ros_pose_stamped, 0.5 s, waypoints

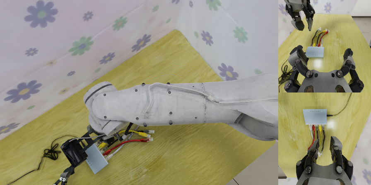R 475 4 110, 2 33 -95, 100 0 2, 35. L 380 112 114, 4 -97 -24, -100 -4 0, 120. Camera 364 -76 758, 21 -16 -96, -63 -78 -1
right_pose: {position: {x: 0.4748, y: 0.0036, z: 0.1105}, orientation: {x: -0.698, y: -0.697, z: -0.124, w: 0.109}}
right_gripper: {position: 0.0355}
left_pose: {position: {x: 0.3799, y: 0.1124, z: 0.1136}, orientation: {x: 0.568, y: -0.546, z: 0.444, w: 0.428}}
left_gripper: {position: 0.1202}

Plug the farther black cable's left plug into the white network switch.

finished: true
